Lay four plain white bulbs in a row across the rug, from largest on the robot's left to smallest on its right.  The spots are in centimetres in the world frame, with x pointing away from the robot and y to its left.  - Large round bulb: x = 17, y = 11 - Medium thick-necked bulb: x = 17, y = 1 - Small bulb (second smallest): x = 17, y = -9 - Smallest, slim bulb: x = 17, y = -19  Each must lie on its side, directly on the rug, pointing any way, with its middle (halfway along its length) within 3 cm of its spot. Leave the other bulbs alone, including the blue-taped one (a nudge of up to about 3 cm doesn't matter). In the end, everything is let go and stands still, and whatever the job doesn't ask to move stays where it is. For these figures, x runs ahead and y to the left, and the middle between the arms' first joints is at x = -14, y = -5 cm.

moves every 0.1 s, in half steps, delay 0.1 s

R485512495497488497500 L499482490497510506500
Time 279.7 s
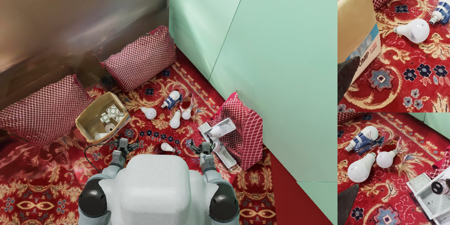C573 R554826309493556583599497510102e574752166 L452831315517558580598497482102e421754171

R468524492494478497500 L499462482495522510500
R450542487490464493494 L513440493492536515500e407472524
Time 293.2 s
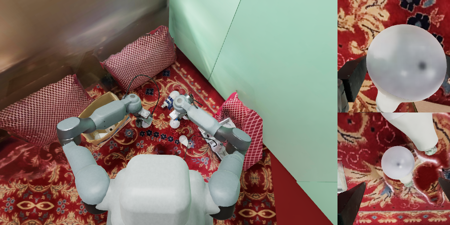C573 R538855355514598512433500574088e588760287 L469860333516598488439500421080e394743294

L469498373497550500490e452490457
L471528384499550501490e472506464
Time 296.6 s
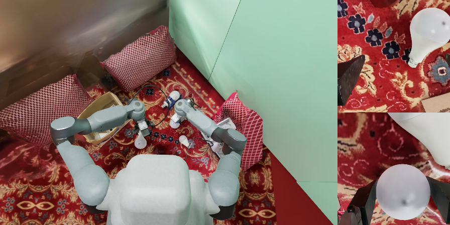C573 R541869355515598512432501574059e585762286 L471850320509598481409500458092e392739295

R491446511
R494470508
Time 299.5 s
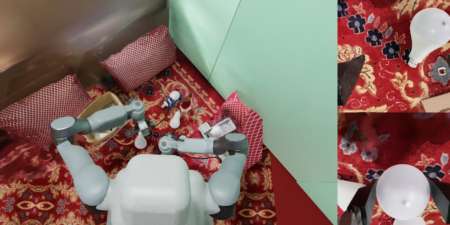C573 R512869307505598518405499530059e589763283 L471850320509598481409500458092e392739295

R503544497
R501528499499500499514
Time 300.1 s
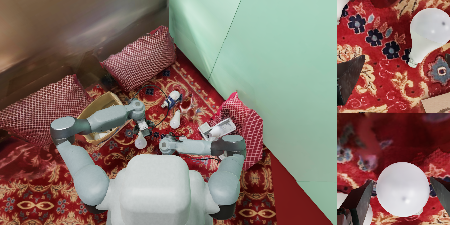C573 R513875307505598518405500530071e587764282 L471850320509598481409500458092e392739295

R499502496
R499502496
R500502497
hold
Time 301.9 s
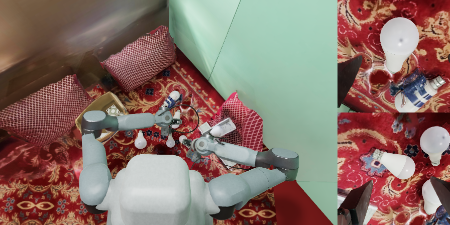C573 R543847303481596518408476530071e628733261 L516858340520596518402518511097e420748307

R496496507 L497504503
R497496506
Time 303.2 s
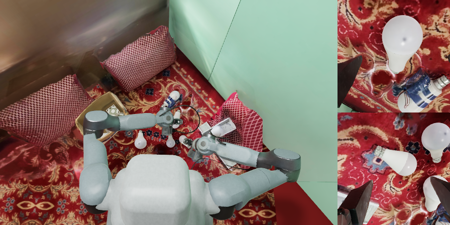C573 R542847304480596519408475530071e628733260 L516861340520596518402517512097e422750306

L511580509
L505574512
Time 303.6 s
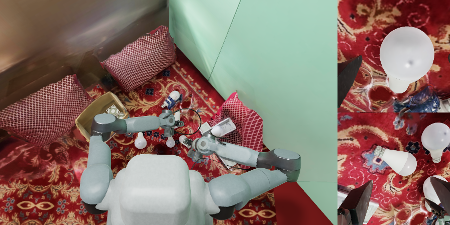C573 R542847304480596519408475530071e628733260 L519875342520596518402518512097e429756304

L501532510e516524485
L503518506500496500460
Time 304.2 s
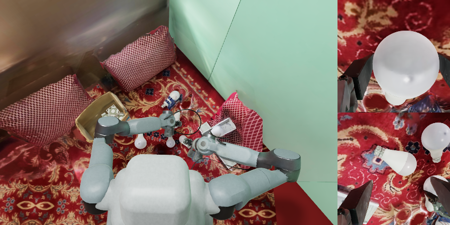C573 R542846304480596519408475530071e628733260 L519879343519596518402517512069e432759302

L501498501500498500489
hold
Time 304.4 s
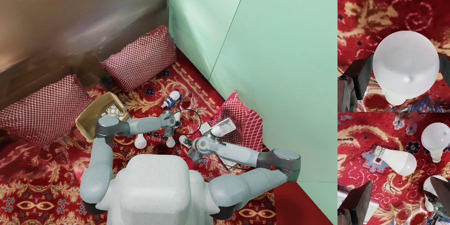C573 R542847304480596519408475530071e628733260 L519879343519596518402517512069e432759302

L501482501
L501468501
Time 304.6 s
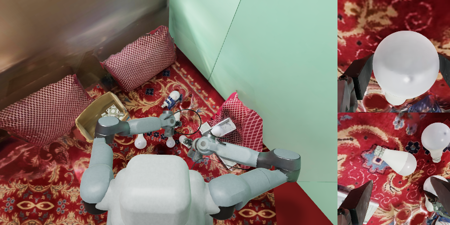C573 R542846304480596519408475530071e628733260 L519879342518597518402516512069e431758302

L504442502
L504426502
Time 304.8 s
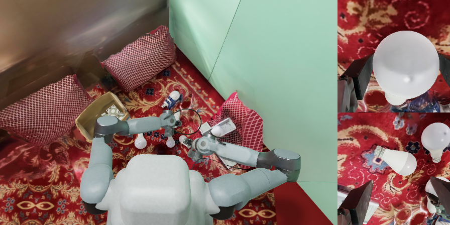C573 R542846304480596519408475530071e628733260 L518874342518597518402516512069e429757303

L508432503
L510448502
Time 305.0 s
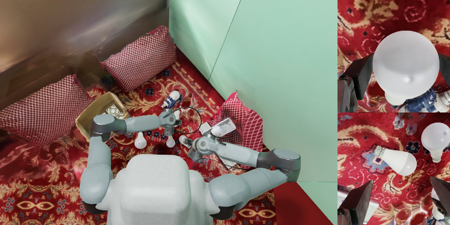C573 R542846304480596519408475530071e628733260 L519867343518597519402516512069e427755304

L504472499
L503488500
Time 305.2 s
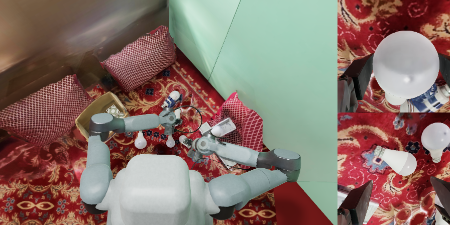C573 R542846304480596519408475530071e628733260 L519864343519596519402517512069e426754305

L503496500
hold
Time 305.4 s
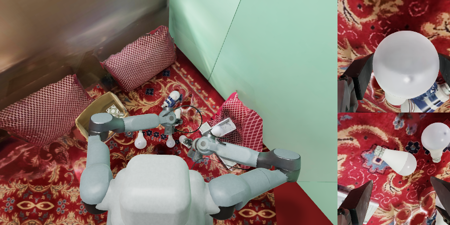C573 R542846304480596519408475530071e628733260 L519864343519596519402517512069e426753305

hold
hold
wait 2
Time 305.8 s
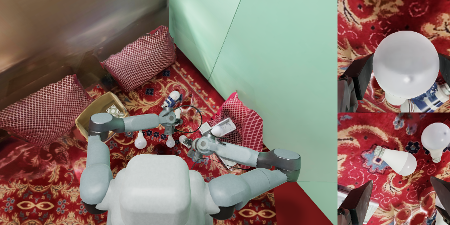C573 R542846304480596519408475530071e628733260 L519864343519596518402517512069e426753305

hold
hold
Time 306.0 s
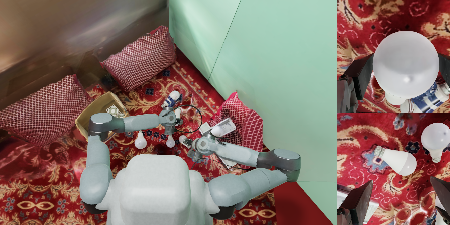C573 R542846304480596519408475530071e628733260 L519864343519596518402517511069e426753305

hold
L481500480500496503490
L463502458501492504490
L439506423500486508490
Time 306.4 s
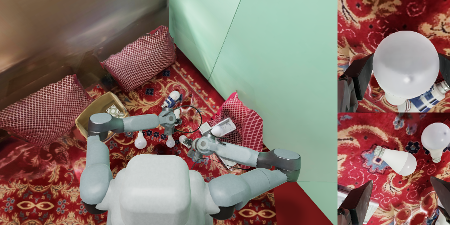C573 R542846304480596519408475530071e628733260 L516863340517597520401515507069e423754304

L423508402500482511490
L419508392501482510490
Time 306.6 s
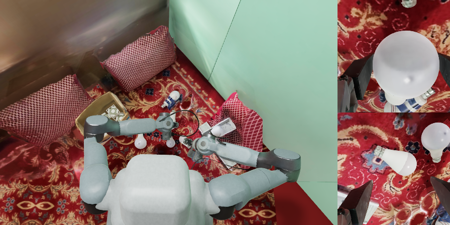C573 R542846304480596519408475530071e628733260 L507864332511597521401511500069e417755301

L419508392501482510490
L422520393500482511490
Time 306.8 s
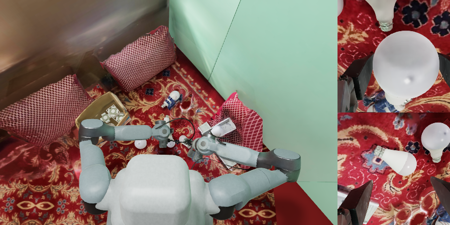C573 R542846304480596519408475530071e628733260 L498865322505597523401507492069e412756297

L426532397500482511490e462528448
L445546423500488508490e480530455
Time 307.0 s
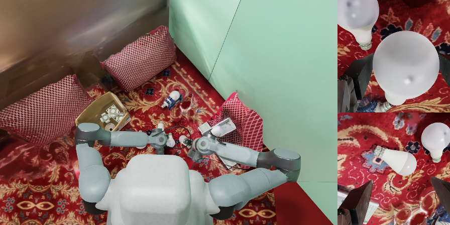C573 R542846304480596519408475530071e628733260 L490868312499597523401503485069e409759292

L464554446500490506490
L481548480501496504490
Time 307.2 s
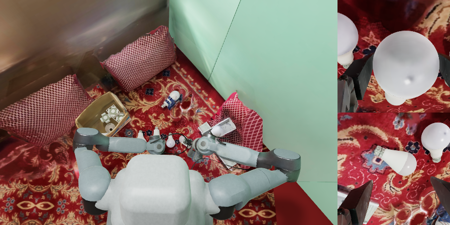C573 R542846304480596519408475530071e628733260 L487873307497597523402501481069e408761289

L489544488
L496526501500502500514
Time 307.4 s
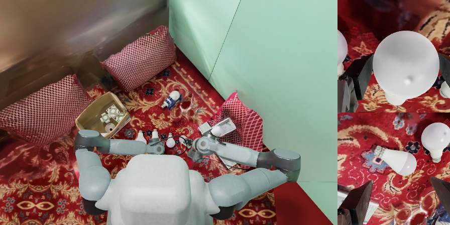C573 R542846304480596519408475530071e628733260 L486877305496597522402500480069e408763287

L496514501500500500513
L497506500501500501510
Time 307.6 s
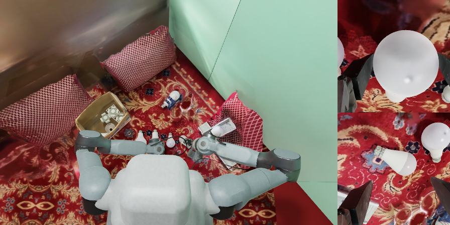C573 R542846304480596519408475530071e628733260 L486878306496597522402500481079e409763287

L499504499
hold
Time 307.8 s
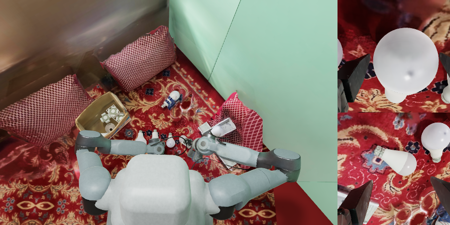C573 R542846304480596519408475530071e628733260 L486878305496597522402500480081e409764287

L497502500
L497502500
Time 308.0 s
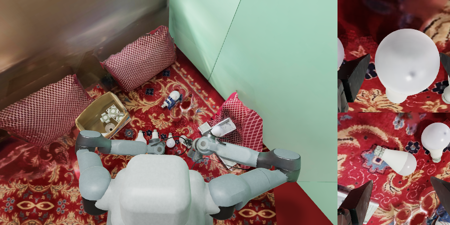C573 R542846304480596519408475530071e628733260 L486878305496597522402500480081e409764287

L497502500
L497502500
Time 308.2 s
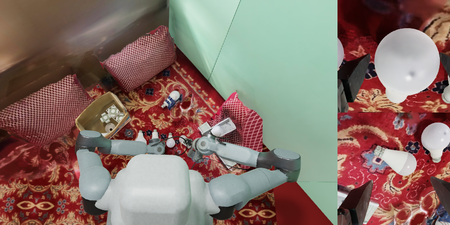C573 R542846304480596519408475530071e628733260 L486878305496597523402500480081e409764287

hold
hold
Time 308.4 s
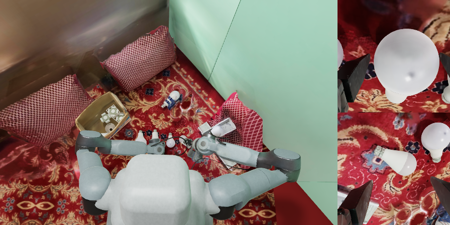C573 R542846304480596519408475530071e628733260 L486878306495597523402500480081e409764287

L500480494
L500460489
L508424485
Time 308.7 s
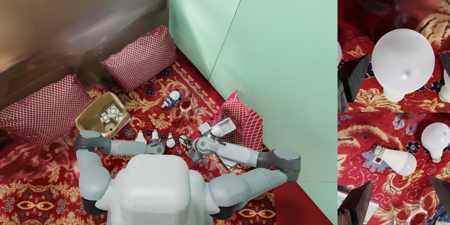C573 R542846304480596519408475530071e628733260 L485876305495597523402499480081e408763287

L509400481
L515388481502502496514
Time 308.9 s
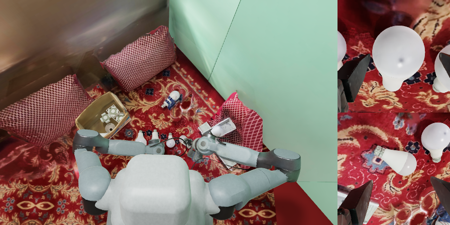C573 R542846304480596519408475530071e628733260 L484869303494597522402498480081e406761288

L516388482500502494514
L513408488502502496516e492460532
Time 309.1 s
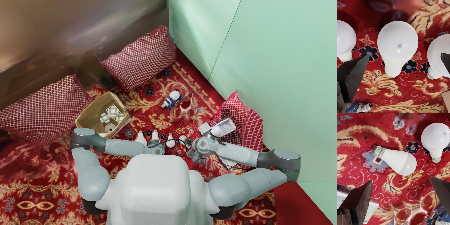C573 R542846304480596519408475530071e628733260 L485855300495597523402499481092e404757291

L510430490500500497509e502462537
L504466493499502499505
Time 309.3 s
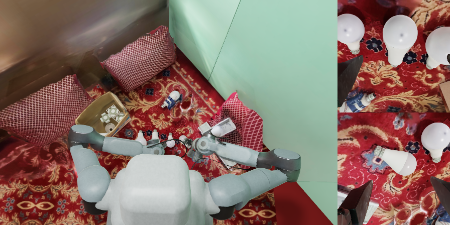C573 R542846304480596519408475530071e628733260 L486848300495597524402500480099e403754293

L504488496
L500498494
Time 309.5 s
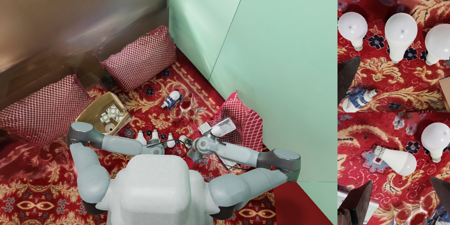C573 R542846304480596519408475530071e628733260 L486847300496597524402501481100e403752295

L502498496
L502500496
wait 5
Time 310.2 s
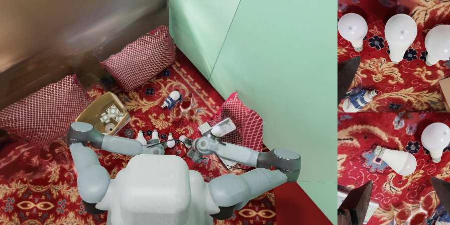C573 R542846304480596519408475530071e628733260 L486847300496597523402501481100e403752295

hold
hold
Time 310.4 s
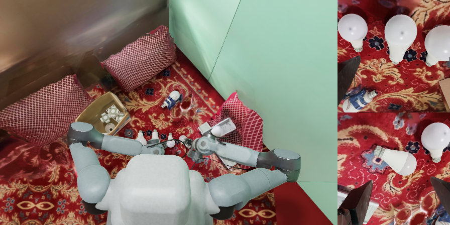C573 R542846304480596519408475530071e628733260 L486847299496597523402501481100e403752295

hold
hold
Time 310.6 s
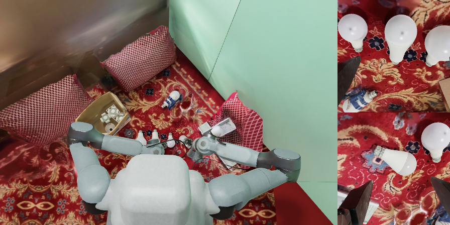C573 R542846304480596519408475530071e628733260 L486847299496597523402501481100e403752295

hold
hold
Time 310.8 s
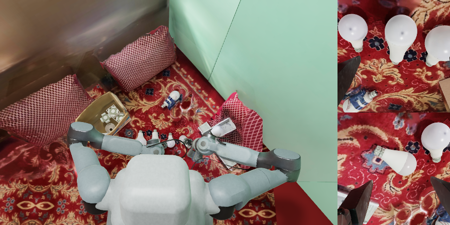C573 R542846304480596519408475530071e628733260 L486847299496597523402501481100e403752295

hold
hold
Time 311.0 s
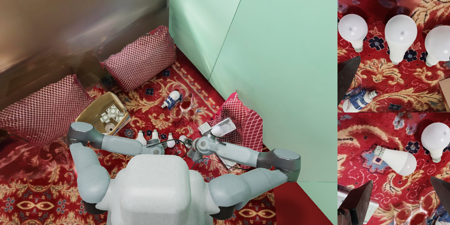C573 R542846304480596519408475530071e628733260 L486847299496597523402501481100e403752295

hold
hold
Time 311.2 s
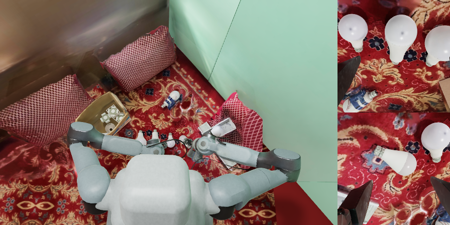C573 R542846304480596519408475530071e628733260 L486847299496597523402501481100e403752295

hold
hold
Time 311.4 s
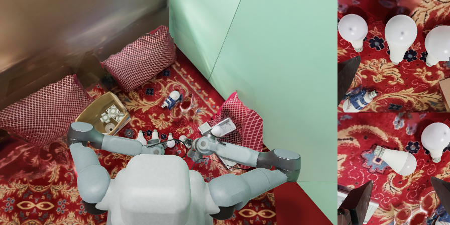C573 R542846304480596519408475530071e628733260 L486847299496597523402501481100e403752295

done
